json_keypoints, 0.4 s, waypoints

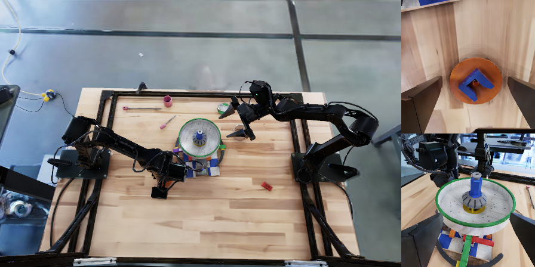R 109 -92 184, -32 89 -34, 94 34 2, 79. L -61 154 17, 0 -1 -100, -100 8 0, 79. Camera -314 6 1024, 42 0 -91, 1 -100 1
{"right": {"points": [147.4, -198.7, 224.9, 63.2, -109.1, 183.5, 155.8, -75.5, 185.1]}, "left": {"points": [-61.6, 155.4, 137.3, -110.7, 158.1, 17.2, -12.1, 150.6, 17.4]}}

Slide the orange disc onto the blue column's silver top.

{"right": {"points": [147.4, -198.6, 225.1, 62.8, -109.2, 183.6, 156.2, -75.3, 185.3]}, "left": {"points": [-61.6, 155.5, 133.1, -90.1, 156.7, 13.0, -32.6, 152.3, 13.2]}}
